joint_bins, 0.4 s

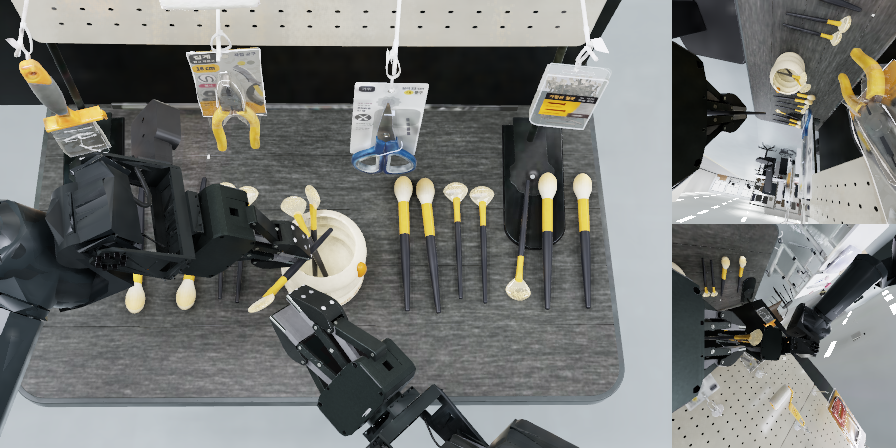R joints -27 -45 75 -121 15 15 -25, 403 42 284, 71 71 7, 37 -45 82, 26. L joints -30 25 -23 -82 148 54 69, 477 52 260, 13 -74 -66, 22 -63 75, 7. Camera 132 -9 1143, 39 2 -92, 5 -100 0

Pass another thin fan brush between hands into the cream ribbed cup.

126 131 128 132 127 128 129 63 128 128 128 127 128 128 127 0
